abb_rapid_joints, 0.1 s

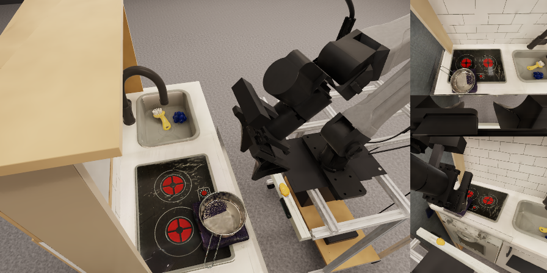R joints 6 52 37 -34 4 5, 236 18 184, 65 0 -76, -1 -100 -1, 72. Camera 396 298 612, -14 -65 -75, -98 21 0
MoveAbsJ [6.5,52.3,37.1,-34.1,4.2,5.4], vmax, fine, tool0;
g_MoveTo 72.1;

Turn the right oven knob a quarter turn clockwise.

MoveAbsJ [6.4,52.2,37.3,-34.4,4.0,5.3], vmax, fine, tool0;
g_MoveTo 73.6;
